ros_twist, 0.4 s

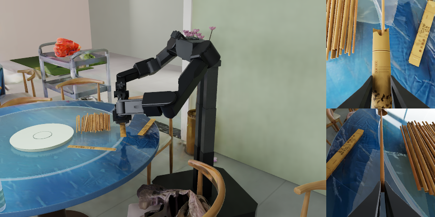R 495 -258 114, 14 80 -58, 98 -18 0, 6. L 557 61 114, -11 -63 -77, -99 17 1, 28. Base. Camera 861 1728 813, -29 -89 -34, -95 31 0

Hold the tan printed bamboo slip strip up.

right_twist: {linear: {x: 0.000, y: 0.005, z: 0.003}, angular: {x: 0.00, y: 0.00, z: 0.00}}
right_gripper: {position: 0.000}
left_twist: {linear: {x: -0.005, y: -0.012, z: 0.005}, angular: {x: -0.01, y: -0.01, z: -0.02}}
left_gripper: {position: 0.022}
cmd_vel: {linear: {x: 0.000, y: 0.000}, angular: {z: 0.000}}
